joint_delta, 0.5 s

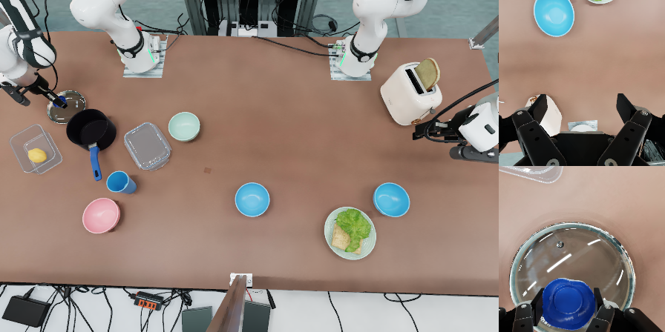R joints 60 -11 -115 -154 -24 157 5, 257 -833 58, -2 0 -100, -61 -79 1, 57. L joints 6 9 -4 -88 -3 88 5, 565 525 399, -17 -6 -98, -5 -100 7, 89. Camera 868 35 1036, -32 -1 -95, -2 100 0

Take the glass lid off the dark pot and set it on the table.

R530472465510471507525459
